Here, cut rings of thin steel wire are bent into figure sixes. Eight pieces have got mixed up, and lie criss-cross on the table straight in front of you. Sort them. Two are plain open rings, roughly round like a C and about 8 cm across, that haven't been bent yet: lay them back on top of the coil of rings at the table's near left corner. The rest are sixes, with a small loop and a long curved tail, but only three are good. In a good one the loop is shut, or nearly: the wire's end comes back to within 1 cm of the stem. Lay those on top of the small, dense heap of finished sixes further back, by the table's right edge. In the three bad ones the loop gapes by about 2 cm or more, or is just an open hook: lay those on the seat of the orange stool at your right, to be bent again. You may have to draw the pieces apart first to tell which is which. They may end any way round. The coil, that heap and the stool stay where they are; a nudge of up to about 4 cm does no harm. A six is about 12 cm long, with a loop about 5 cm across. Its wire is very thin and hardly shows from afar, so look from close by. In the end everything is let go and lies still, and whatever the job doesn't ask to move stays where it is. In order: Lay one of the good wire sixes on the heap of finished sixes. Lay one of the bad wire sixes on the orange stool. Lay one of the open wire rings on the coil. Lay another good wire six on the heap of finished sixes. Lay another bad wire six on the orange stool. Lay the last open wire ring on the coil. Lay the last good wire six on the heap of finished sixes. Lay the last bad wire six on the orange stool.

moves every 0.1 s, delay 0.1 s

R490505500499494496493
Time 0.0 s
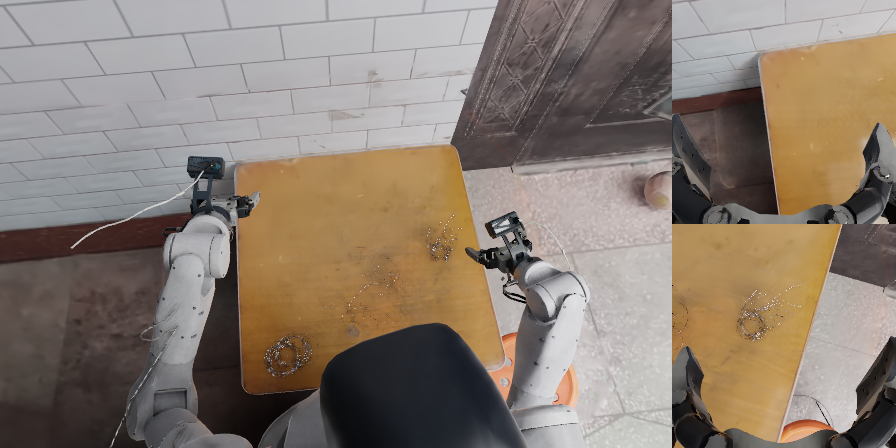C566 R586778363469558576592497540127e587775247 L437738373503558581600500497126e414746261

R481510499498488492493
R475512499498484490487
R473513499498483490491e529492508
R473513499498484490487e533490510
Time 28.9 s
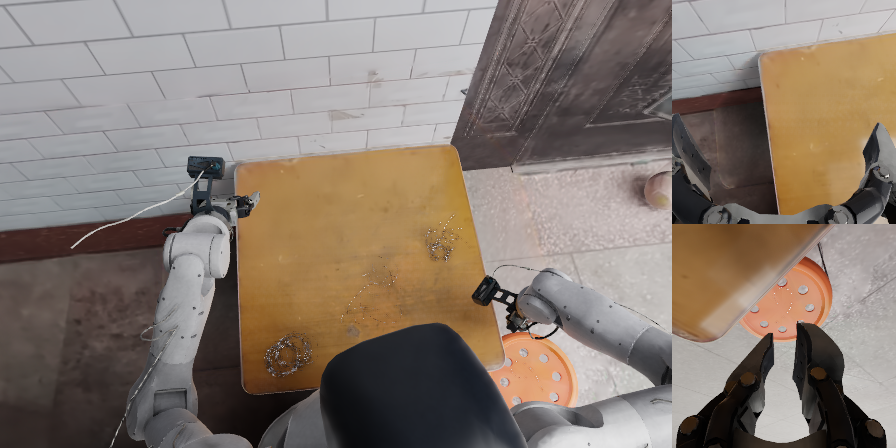C566 R604815320502600502562497579015e642706268 L437738373503558581600500497126e414746261

R470501516500496500500
R470501517500496500500
R470502517500497500500
R469501518500497500500
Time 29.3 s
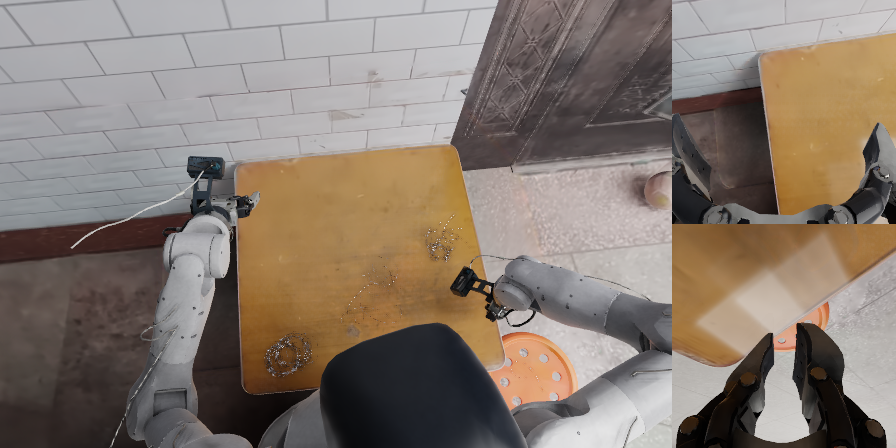C566 R592816327502600502558498582015e634701284 L437738373503558581600500497126e414746261

R469501517500497500500
R469501518500497500500e479507523
R469501518500497500500e479509521
R467502517499497501500
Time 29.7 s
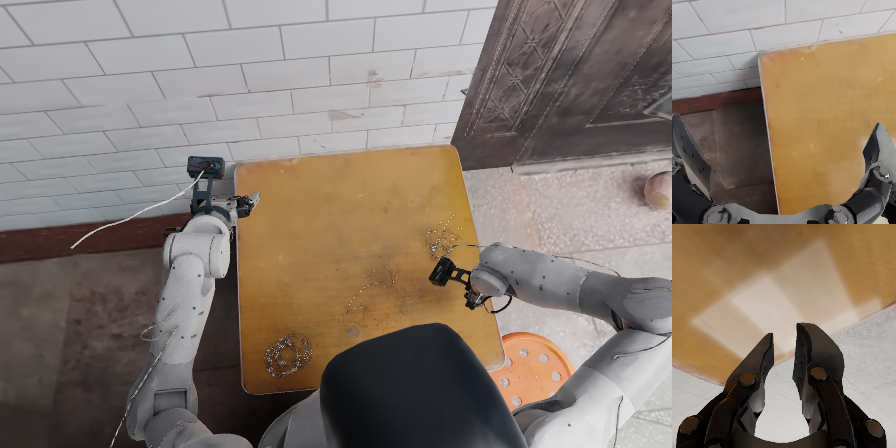C566 R580816335502600502554498584015e625702295 L437738373503558581600500497126e414746261

R467501517499497501500
R469501518500497500500
R469501518500497500500
R468501517500497500500
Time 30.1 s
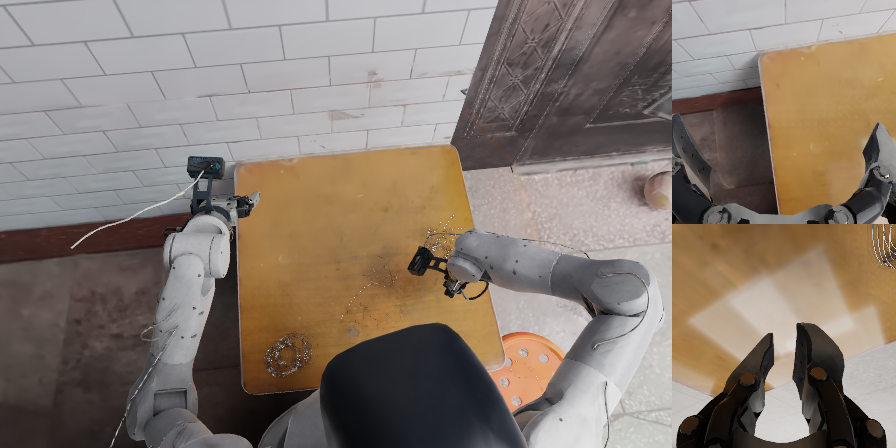C566 R568816342501600501550499586015e615704304 L437738373503558581600500497126e414746261

R468501517500497500500
R468501517500497501500e475513512
R468501517500497501500e476515510
R467502517499498501500
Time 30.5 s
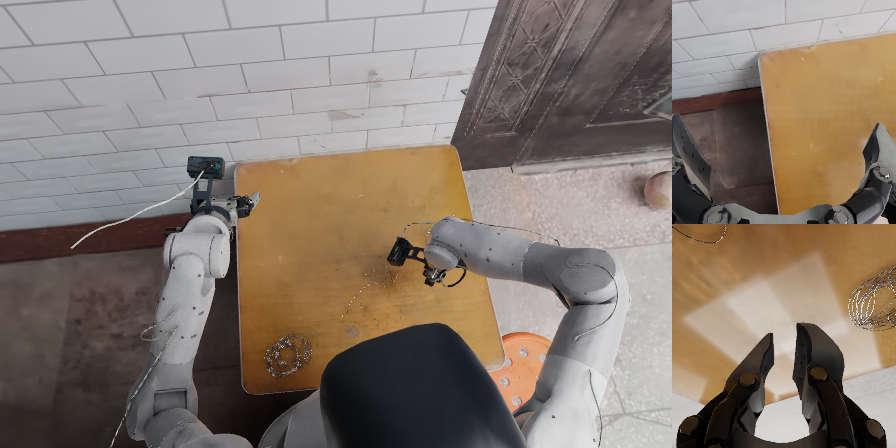C566 R556817350501600501546499589015e605707310 L437738373503558581600500497126e414746261

R467501517499498500500
R468501517500497500500
R470501516
R475501513500498500500
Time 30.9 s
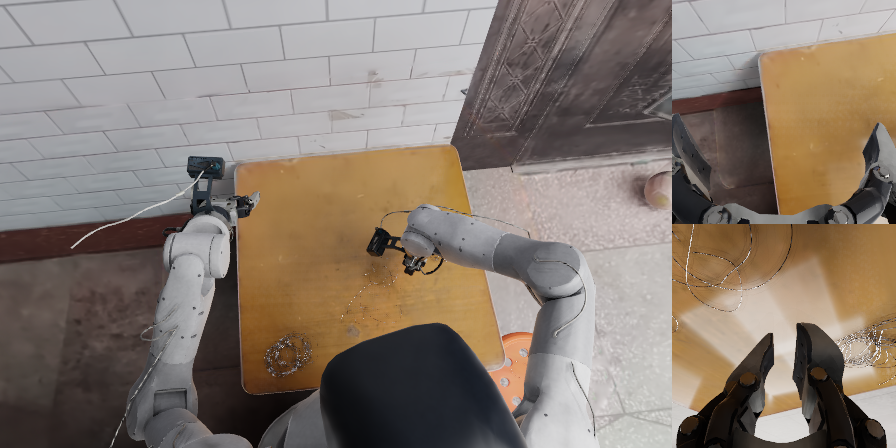C566 R543817357501600501543499590015e593711314 L437738373503558581600500497126e414746261

R484501508
R487501506e489510500
R488501506499499501500e489510500
R486501505
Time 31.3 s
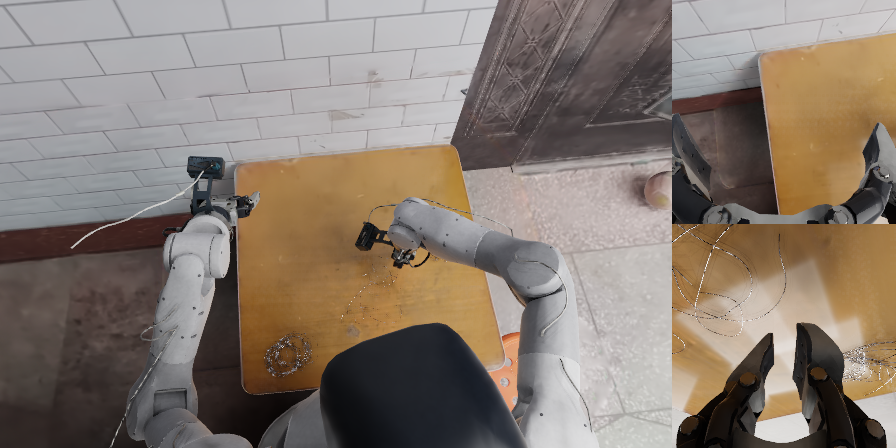C566 R537817361501600501541499591015e586713315 L437738373503558581600500497126e414746261

R490501504
R492501503
R492500502
R493500502
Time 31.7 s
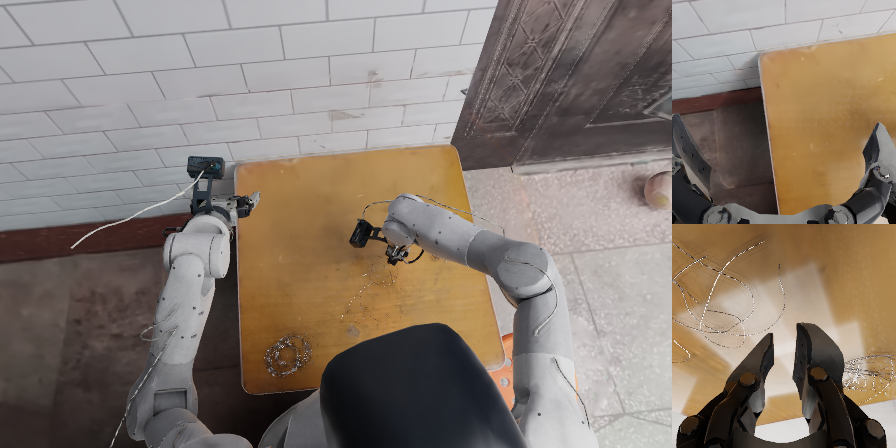C566 R533817363500600500540500592015e582715316 L437738373503558581600500497126e414746261

R494500502500499500500
R494501502
R494501501
R496501500
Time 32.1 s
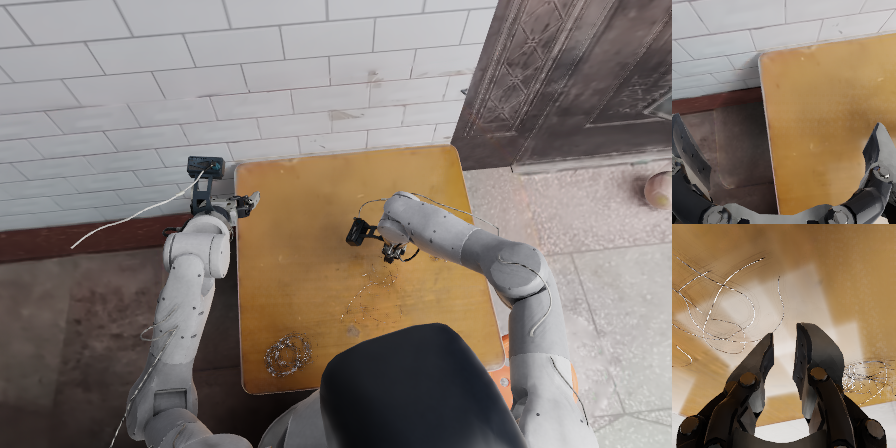C566 R531817365500600501539499592015e579716316 L437738373503558581600500497126e414746261

R498500500
hold
hold
R498500498
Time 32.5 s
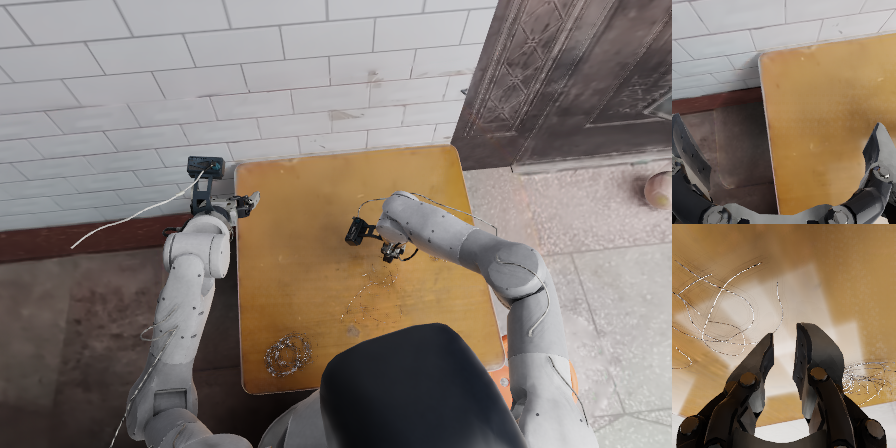C566 R531818365500600501539499592015e579716316 L437738373503558581600500497126e414746261

R498500498
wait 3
R499508499
R499516499500499500500
R501518500
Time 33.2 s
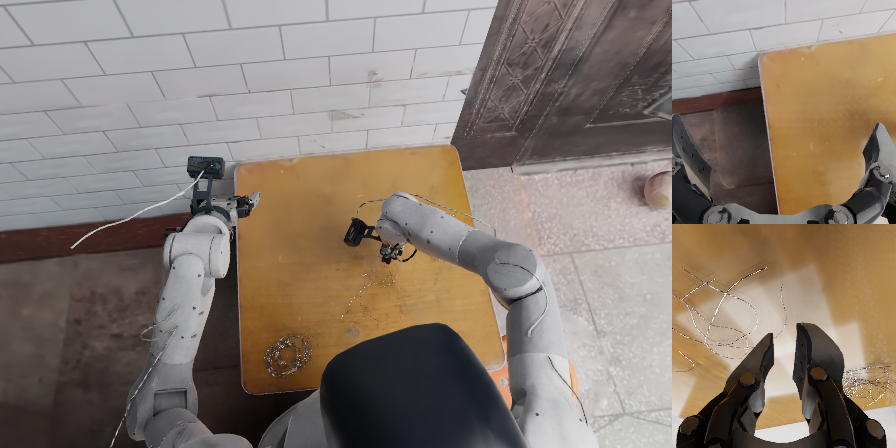C566 R530819364500600500539500592015e578717316 L437738373503558581600500497126e414746261

R502517500
R502511500
R502507500
R502504501500499500494
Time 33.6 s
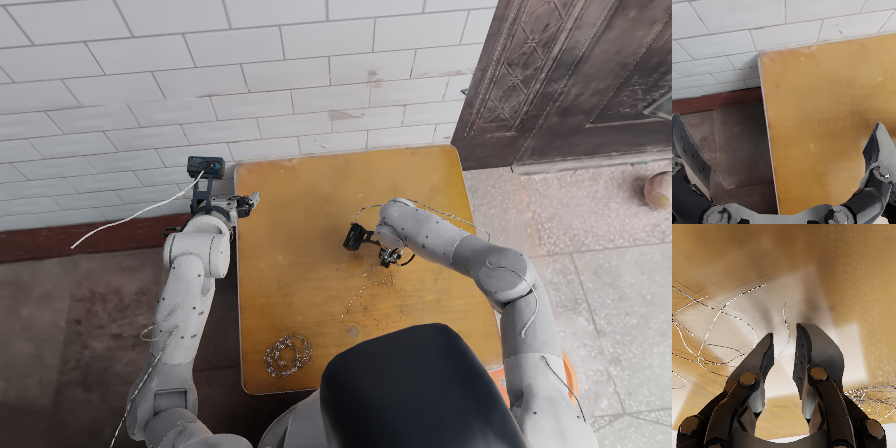C566 R530825364500600500539500592015e575721315 L437738373503558581600500497126e414746261

R502503501500499500494
R502502500500500499488
R502502500500500499492
R502502500
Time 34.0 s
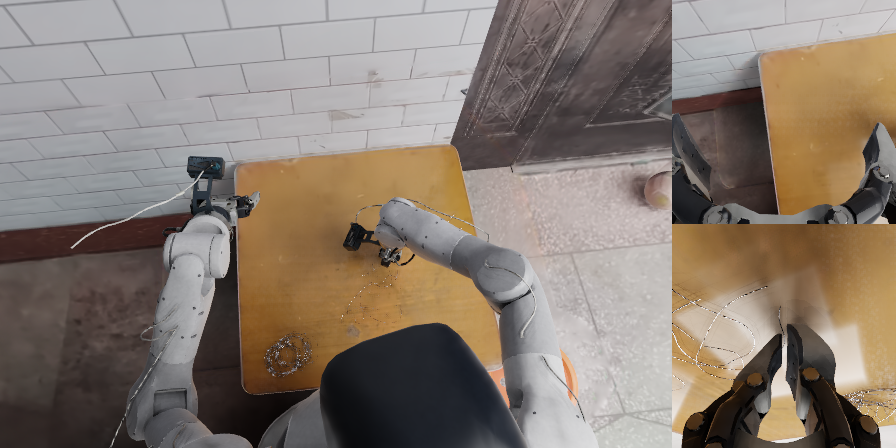C566 R529825364500600500538500592001e575721315 L437738373503558581600500497126e414746261

R502502500
R502501500
R502501500
R502490500
R502478500
